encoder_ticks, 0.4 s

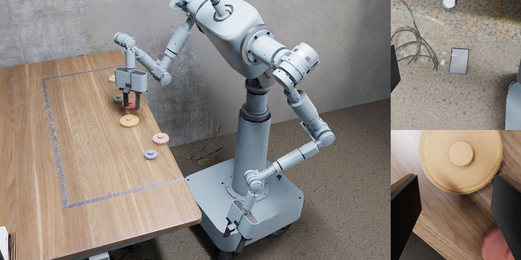R joints 159 -88 -97 -108 14 135 -21, 520 -235 80, 10 8 -99, 60 -80 -1, 53. L joints -87 -89 102 -101 14 46 -17, 352 409 -324, 32 1 -95, -1 -100 -1, 88. Base. Camera 1073 1347 1154, -40 -70 -59, -87 49 0
3861,1048,943,825,2212,3588,1805,53,1063,1040,3214,904,2209,2568,1853,88,0,0,2048

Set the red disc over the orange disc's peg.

3861,1048,943,825,2212,3588,1806,52,1063,1040,3214,904,2209,2568,1853,88,18,8,2052
